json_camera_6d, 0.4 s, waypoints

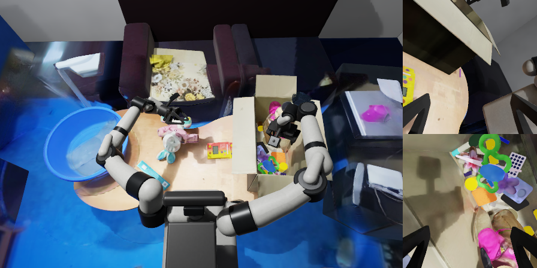R 372 26 1016, 25 63 74, -79 -31 53, 84. L -83 -65 1096, 90 44 -5, -18 25 -95, 87. Camera 1271, -1 -46 -89
{"right": {"position": [0.372, 0.026, 1.016], "rotation": [-0.564, 0.714, -0.415, -0.787, -0.315, 0.530], "gripper": 0.084}, "left": {"position": [-0.083, -0.065, 1.096], "rotation": [0.405, -0.863, -0.301, -0.177, 0.249, -0.952], "gripper": 0.087}}

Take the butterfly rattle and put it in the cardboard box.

{"right": {"position": [0.370, 0.025, 1.015], "rotation": [-0.558, 0.719, -0.414, -0.795, -0.320, 0.516], "gripper": 0.085}, "left": {"position": [-0.082, -0.065, 1.096], "rotation": [0.409, -0.862, -0.298, -0.175, 0.246, -0.953], "gripper": 0.088}}
